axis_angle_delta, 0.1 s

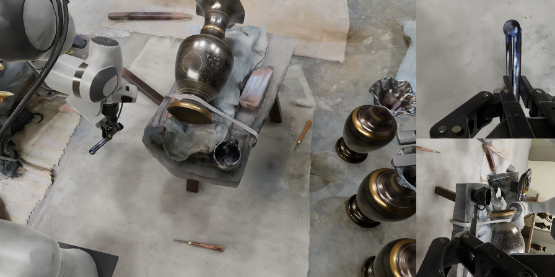R 300 -302 470, -12 90 -42, -9 41 91, 86. L 434 398 65, -30 16 -94, 46 89 0, 16. Camera 3 -46 899, 51 11 -86, 22 -98 0

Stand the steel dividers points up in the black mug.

right position: 0.0 0.0 0.0; rotation: -0.54 0.20 0.82 0.1; gripper: 8.5
left position: 0.0 -1.7 7.0; rotation: 0.33 -0.71 0.63 3.3; gripper: 0.0
